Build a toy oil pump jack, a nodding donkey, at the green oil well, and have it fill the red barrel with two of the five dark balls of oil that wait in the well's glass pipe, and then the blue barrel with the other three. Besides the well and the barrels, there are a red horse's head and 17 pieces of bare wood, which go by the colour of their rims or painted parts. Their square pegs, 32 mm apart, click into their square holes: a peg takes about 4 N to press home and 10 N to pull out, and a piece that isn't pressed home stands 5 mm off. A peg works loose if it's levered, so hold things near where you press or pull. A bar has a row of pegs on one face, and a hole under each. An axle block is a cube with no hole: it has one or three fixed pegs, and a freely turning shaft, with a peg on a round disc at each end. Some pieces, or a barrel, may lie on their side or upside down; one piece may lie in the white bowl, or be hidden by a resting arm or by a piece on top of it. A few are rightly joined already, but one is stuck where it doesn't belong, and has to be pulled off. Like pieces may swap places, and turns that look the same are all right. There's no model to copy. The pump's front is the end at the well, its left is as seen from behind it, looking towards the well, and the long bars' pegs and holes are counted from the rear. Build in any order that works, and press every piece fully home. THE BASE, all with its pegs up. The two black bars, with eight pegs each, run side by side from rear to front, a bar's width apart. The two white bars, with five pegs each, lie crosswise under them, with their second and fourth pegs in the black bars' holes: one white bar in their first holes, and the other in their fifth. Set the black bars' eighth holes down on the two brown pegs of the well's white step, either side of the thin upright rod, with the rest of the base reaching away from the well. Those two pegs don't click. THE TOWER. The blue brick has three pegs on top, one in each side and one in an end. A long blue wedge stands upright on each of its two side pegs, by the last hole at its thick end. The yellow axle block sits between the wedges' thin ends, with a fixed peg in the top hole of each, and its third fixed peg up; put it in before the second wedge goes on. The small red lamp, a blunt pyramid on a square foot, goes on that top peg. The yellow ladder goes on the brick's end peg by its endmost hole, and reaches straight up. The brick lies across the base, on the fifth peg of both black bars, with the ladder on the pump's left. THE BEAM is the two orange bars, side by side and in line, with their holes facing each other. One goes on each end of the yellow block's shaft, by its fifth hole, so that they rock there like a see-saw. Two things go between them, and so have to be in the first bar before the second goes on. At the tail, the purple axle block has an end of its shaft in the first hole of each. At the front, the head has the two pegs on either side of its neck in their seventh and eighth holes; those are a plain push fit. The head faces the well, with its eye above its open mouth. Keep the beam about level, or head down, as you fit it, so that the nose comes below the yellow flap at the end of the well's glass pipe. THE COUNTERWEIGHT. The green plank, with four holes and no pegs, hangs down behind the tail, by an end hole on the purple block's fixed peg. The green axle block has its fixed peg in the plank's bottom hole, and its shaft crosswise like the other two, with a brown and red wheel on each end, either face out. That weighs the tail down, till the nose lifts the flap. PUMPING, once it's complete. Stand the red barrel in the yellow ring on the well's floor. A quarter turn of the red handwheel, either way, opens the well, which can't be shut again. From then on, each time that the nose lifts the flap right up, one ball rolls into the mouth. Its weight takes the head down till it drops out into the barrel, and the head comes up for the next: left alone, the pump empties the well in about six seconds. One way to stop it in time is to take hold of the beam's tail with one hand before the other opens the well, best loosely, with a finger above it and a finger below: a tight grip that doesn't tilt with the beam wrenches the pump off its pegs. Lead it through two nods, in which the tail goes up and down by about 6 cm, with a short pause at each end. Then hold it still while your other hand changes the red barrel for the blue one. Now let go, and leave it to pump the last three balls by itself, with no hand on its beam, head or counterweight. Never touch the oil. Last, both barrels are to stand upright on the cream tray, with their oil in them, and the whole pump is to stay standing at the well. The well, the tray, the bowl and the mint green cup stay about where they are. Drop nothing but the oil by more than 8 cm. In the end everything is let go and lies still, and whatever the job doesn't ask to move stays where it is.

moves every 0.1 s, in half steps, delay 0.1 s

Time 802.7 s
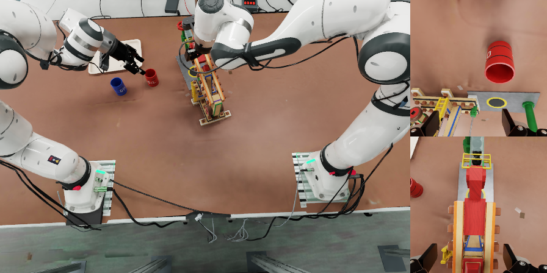C567 R494691420491595531593497535090e603595348 L427716428559581502478513597085e376591332

L481550543513514511500
L484542541514512509500
L484540541514512509500
L486538537514512509500
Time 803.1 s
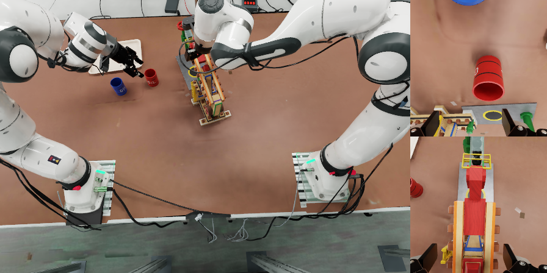C567 R494691420491595531593497535090e603595348 L423724431555584503483508598085e378593338

L490534533512510509500
L494528532510508507500
L496522530510508507500
L496520530510508505500
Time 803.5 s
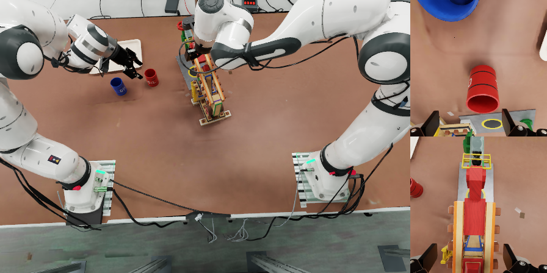C567 R494691420491595531593497535090e603595348 L420729432552585503486505599085e378595341

L496520530510508505500
L496520530510506505500
L496518528508506504500
L498514526508504504500
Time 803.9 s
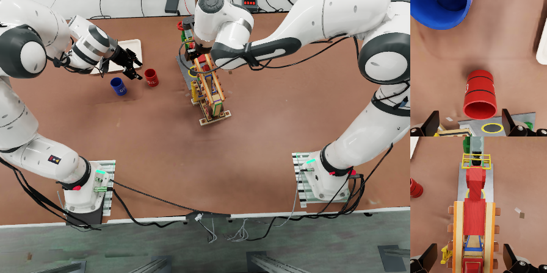C567 R494691420491595531594497535090e603595348 L419731433551586504488503599085e379596343

L503510524508504502500
L503506524508504502500
L505504522506504502500
L505502522506504502500
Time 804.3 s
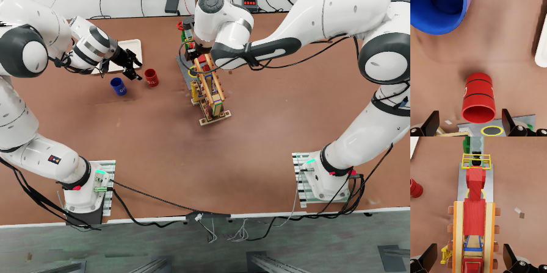C567 R494691420491595531593497535090e603595348 L418732434550586504489502599085e379597344

L505504522506504502500
L505504518506504502500
L505506512
L506504506
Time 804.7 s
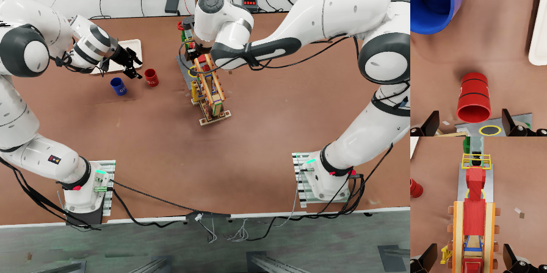C567 R494691420491595531593497535090e603595348 L418732436550587505490500600085e380597344

L506502500
L504498498
L502496498
L500496498
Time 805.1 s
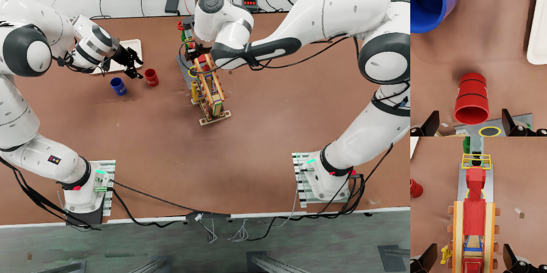C567 R494691420491595531593497535090e603595348 L419733437549587505491499600085e380598345

L500496498
L500496498
L500496498
L500496498
L500496498
L500496498
L502502498
L506508498
L514522499
L522536499
L526548502
L528552504
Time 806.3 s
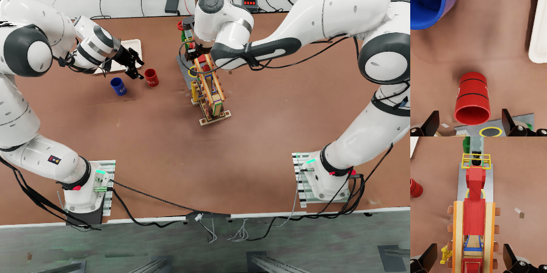C567 R494691420491595531593497535090e603595348 L420734436549587505492499600085e381598346

L526550508
L523542511
L519534515
L519530515
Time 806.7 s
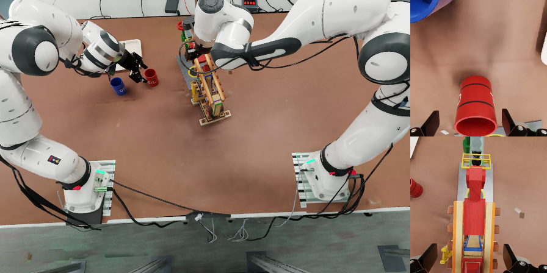C567 R494691420491595531593497535090e603595348 L423740435548588504492500600085e383600349

L517526513
L517524513
L517524511
L515522511
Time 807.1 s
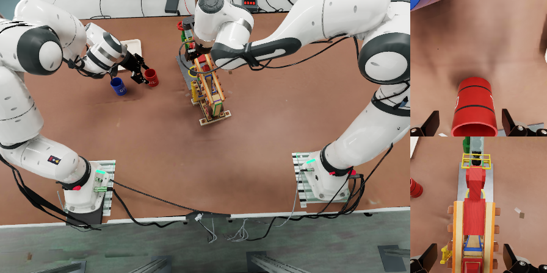C567 R494691420491595531593497535090e603595348 L424743436548588504492500600085e384602351

L513520511
L511516511
L509514511
L507512510
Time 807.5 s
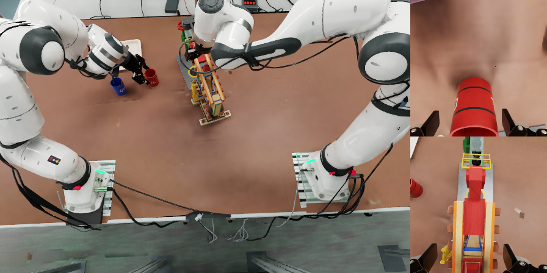C567 R494691420491595531593497535090e603595348 L425744436548588504492500600085e384603352

L507512510
L506512508
L506508506
L504504502
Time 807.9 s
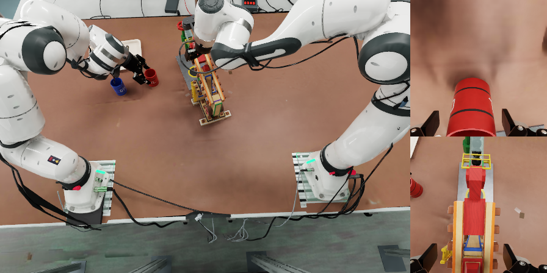C567 R494691420491595531593497535090e603595348 L426745437549587505491499600085e385604353

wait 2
L498496498
L498496498
L498496498
L498496498
L498496498
L498496498
L498496498
L498496498
L498496498498500500460
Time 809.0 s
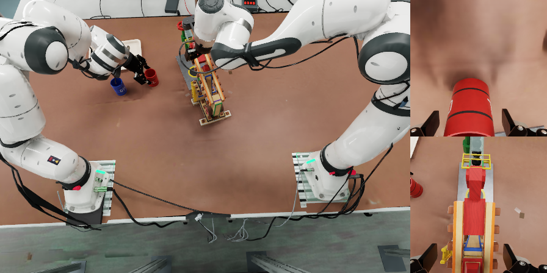C567 R494691420491595531593497535090e603595348 L427746437549587505491499600085e385604353

L498496498498500500460
L498496498498500500460
L498496498498500500460
L498498498498500500460
